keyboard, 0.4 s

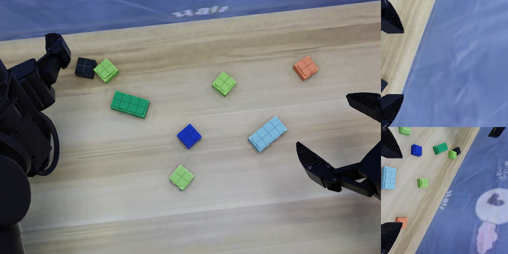R 192 797 159, -53 63 57, 73 0 68, 96. L -255 805 265, -21 73 65, 90 -10 42, 91. Camera 972, 0 98 19, 100 0 0

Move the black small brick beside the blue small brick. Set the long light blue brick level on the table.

R> a6 f20 w5 q16 l2 x11 L> d23 f25 w7 k6 q13 l5 x15
